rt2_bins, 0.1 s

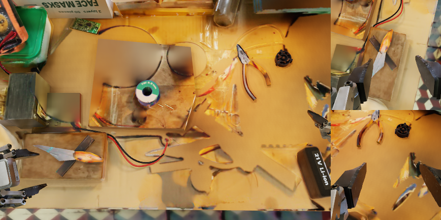R 538 -279 117, 61 35 -71, 52 -86 2, 68. L 402 257 177, 25 -38 -89, -94 -31 -13, 52. Camera 320 -16 845, 28 6 -96, 1 -100 -6

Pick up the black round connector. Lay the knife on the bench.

0 139 130 124 126 130 131 94 133 125 125 133 130 116 122
